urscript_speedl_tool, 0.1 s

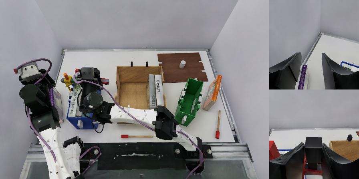R -178 591 445, 2 -13 99, 100 1 -2, 26. L -408 574 423, -40 -5 92, 92 0 40, 41. Camera 944, 0 86 51, 100 0 0

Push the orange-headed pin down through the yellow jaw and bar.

speedl(in_tool([-0.037, -0.012, -0.012, 0.02, 0.00, -0.02]), a=5) # right
rq_move(255) # right
speedl(in_tool([0.003, -0.004, -0.001, 0.02, 0.00, 0.05]), a=5) # left
rq_move(134) # left
